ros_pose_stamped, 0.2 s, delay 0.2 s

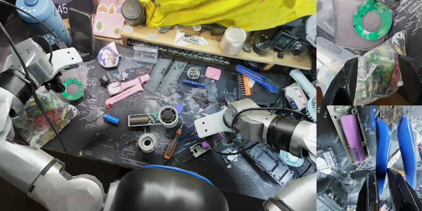R 249 -121 60, 2 4 -100, 87 49 4, 12. L 246 355 121, -1 9 -100, -67 -74 -6, 44. Camera 86 26 737, 26 6 -96, 23 -97 0
right_pose: {position: {x: 0.2494, y: -0.1207, z: 0.0598}, orientation: {x: -0.504, y: -0.864, z: -0.024, w: 0.000}}
right_gripper: {position: 0.0122}
left_pose: {position: {x: 0.2461, y: 0.3553, z: 0.1205}, orientation: {x: -0.932, y: 0.361, z: 0.021, w: 0.039}}
left_gripper: {position: 0.0443}

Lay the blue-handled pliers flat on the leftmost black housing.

right_pose: {position: {x: 0.2216, y: -0.2176, z: 0.0709}, orientation: {x: -0.786, y: -0.618, z: -0.026, w: -0.001}}
right_gripper: {position: 0.0000}
left_pose: {position: {x: 0.2460, y: 0.3554, z: 0.1204}, orientation: {x: -0.932, y: 0.360, z: 0.022, w: 0.039}}
